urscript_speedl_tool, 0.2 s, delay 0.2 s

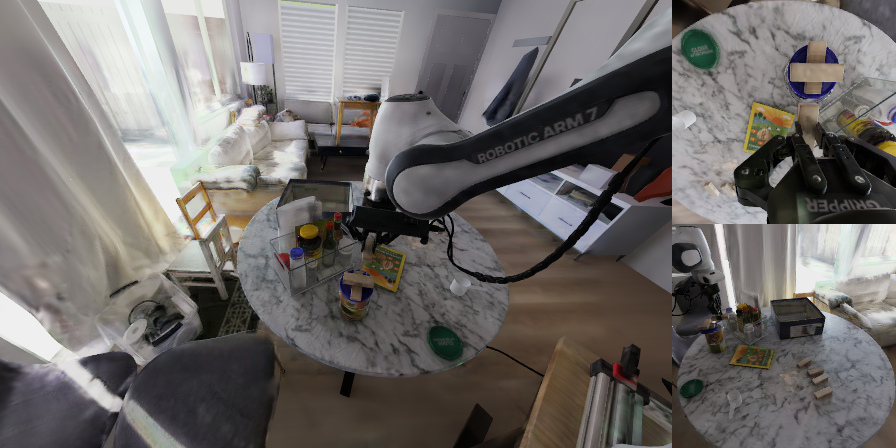R 107 376 410, -1 100 7, -99 -2 14, 24. Camera 577, 4 60 80, 100 -6 0

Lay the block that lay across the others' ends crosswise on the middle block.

speedl(in_tool([0.061, 0.031, 0.071, 0.00, -0.01, 0.02]), a=5)
rq_move(255)
